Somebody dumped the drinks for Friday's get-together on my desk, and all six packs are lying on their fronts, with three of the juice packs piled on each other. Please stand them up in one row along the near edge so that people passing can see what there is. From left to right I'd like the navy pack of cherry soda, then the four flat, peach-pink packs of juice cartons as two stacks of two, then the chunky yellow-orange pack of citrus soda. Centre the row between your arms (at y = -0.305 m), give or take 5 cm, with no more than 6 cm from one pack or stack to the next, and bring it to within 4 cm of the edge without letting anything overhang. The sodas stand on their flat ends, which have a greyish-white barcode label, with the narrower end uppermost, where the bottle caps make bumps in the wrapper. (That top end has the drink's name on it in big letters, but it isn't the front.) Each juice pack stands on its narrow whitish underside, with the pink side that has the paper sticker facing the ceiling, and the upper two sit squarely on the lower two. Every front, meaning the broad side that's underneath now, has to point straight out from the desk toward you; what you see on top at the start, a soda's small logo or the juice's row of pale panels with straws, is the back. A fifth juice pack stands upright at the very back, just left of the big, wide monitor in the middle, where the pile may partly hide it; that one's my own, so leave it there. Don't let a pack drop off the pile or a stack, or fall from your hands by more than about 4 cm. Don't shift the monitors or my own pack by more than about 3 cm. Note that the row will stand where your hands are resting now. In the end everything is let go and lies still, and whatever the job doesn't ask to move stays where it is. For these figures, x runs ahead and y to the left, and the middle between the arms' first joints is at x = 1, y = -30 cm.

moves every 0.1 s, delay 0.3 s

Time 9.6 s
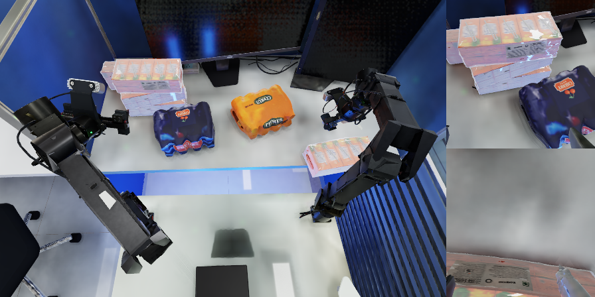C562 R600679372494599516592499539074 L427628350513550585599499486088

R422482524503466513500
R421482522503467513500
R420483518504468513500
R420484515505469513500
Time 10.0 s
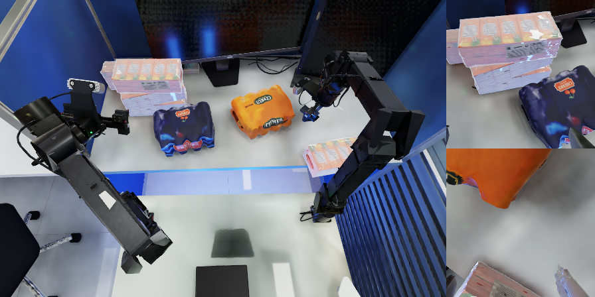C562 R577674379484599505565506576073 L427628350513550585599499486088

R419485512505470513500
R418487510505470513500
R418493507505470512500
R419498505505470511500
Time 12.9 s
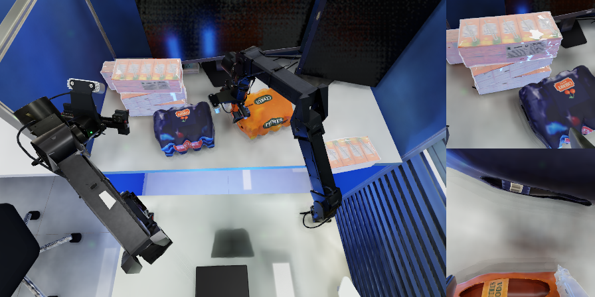C562 R509686385477597487462504592073 L427628350513550585599499486088

R513504508502501497500
R518504508502502494500
R522505509502503493500
R526506512503504491500
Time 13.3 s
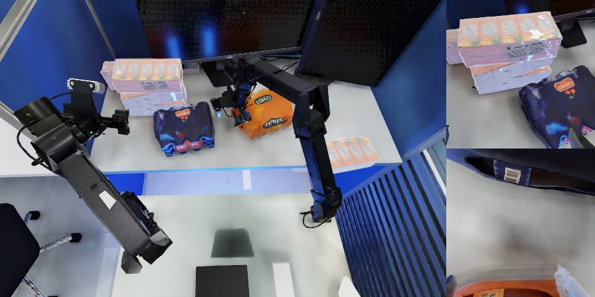C562 R510692386476596487462503592073 L427628350513550585599499486088

R529506515503506491500
R533506518503507491500
R536506521503509490500
R539507522503509489500
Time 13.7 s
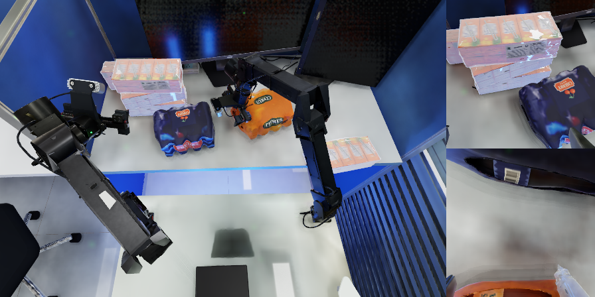C562 R510692387475596487462503593073 L427628350513550585599499486088

R541508521503510488500
R542509520503510488500
R546510522502512488500
R550511523502513488500
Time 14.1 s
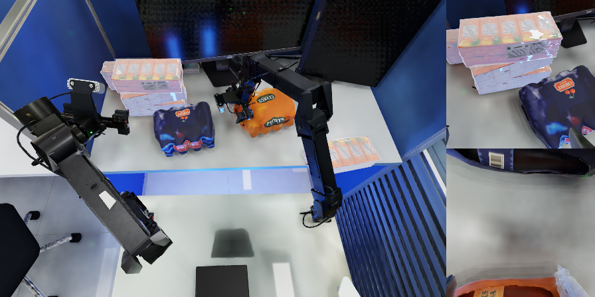C562 R513691390473596489468502595073 L427628350513550585599499486088

R555512523501515487500
R557513522501515486500
R559514520500516485500
R560514519500516485500
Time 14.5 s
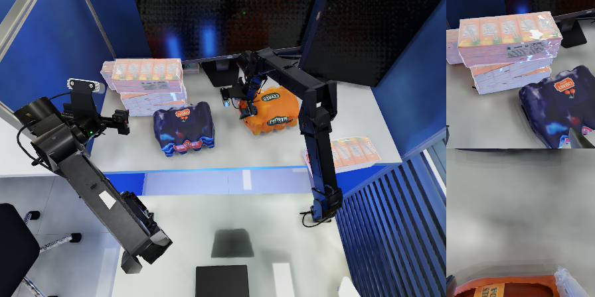C562 R518690395470595491477502597073 L427628350513550585599499486088

R561514516499516485500
R562515514498516484500
R560516511498515484500
R557515508498515485500
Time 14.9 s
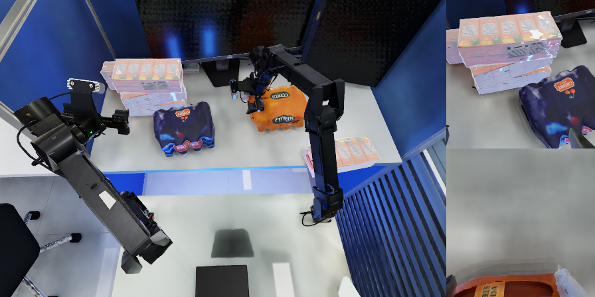C562 R526689401468595496490501600073 L427628350513550585599499486088

R554515506497514486500
R551515505497513486500
R548515503497512487500
R546515502496511487500
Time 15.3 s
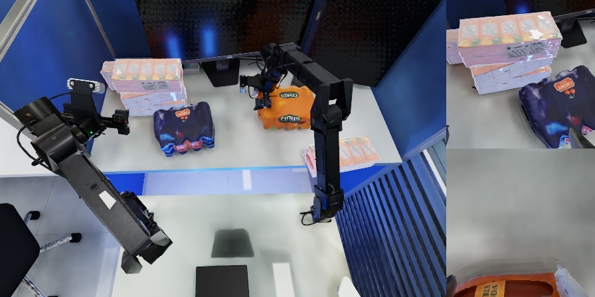C562 R534689405468595500503501600073 L427628350513550585599499486088

R543515501496510487500
R541515500496509487500
R537515498496507487500
R536515498496506487500
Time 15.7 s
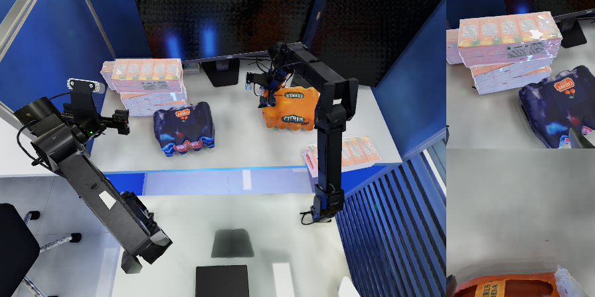C562 R539689408467594503511501599073 L427628350513550585599499486088

R533514498496506487500
R531513499497505488500
R528512500497505489500
R524510501498505491500
R523510501499504491500
R521509502499504492500
R521509502499504492500
R521509502499504492500
R521509502499504492500
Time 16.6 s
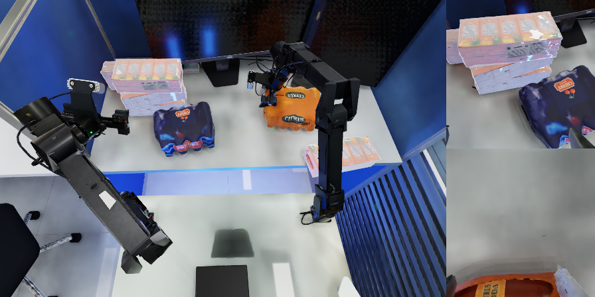C562 R540689408466594504513501599073 L427628350513550585599499486088

R521509501498504492500
R522509501498504492500
R521509502499504492500
R521509502499504492500
R521509502499504492500
R521509502499504492500
R521509502499504492500
R520509502499504492500
R520509502499504492500
R521509502499504492500
R500500500500500500500
hold
R502501499
R502501499
R503501499
R504502498
R507501498
R509501498
R512501498
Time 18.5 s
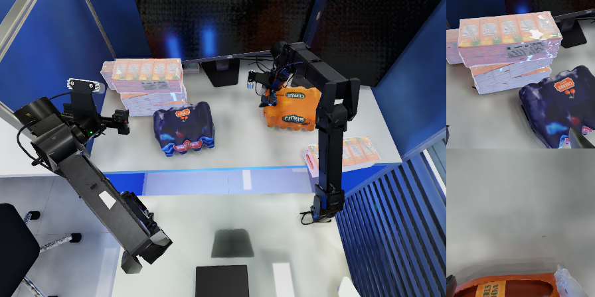C562 R540689408465594504513501599073 L427628350513550585599499486088

R515501497
R517502497499501496500
R519504497499501495500
R519505498499501494500
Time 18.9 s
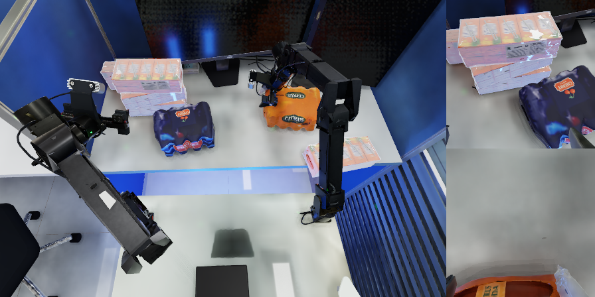C562 R540688408462593504512501599073 L427628350513550585599499486088

R520505498499502494500
R519505498499502493500
R519506498499502492500
R519507498498502492500
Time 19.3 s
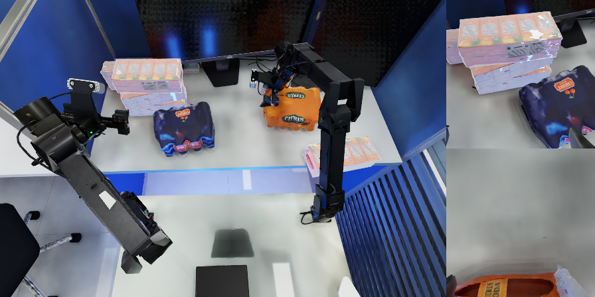C562 R541688408460592504511501599073 L427628350513550585599499486088

R519507499498502492500
R519507498498502492500
R517507499499502492500
R517507499499502492500
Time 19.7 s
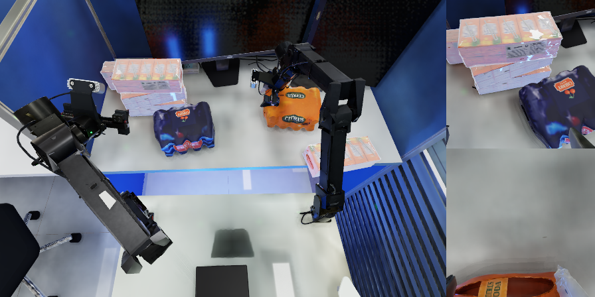C562 R541687407459591504511501599073 L427628350513550585599499486088

R517507499499502492500
R517508499499502492500
R517508499499502492500
R517507499499502492500
R517507499499502492500
R517508499498502492500
R517507499498502492500
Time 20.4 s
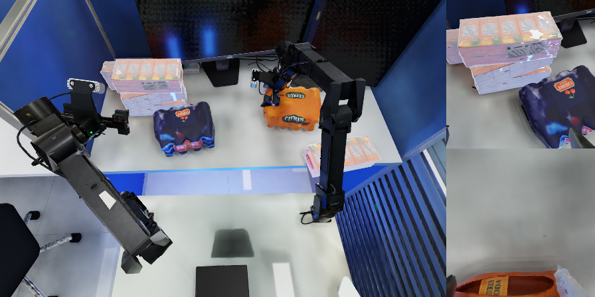C562 R541687407460591504511500599073 L427628350513550585599499486088

R517507499498502492500
R516508500499502492500
R516509500499502493500
R516508500499502493500
R514509501499502492500 L498507505500504504500
R512510502499503491500 L496515510499508508500
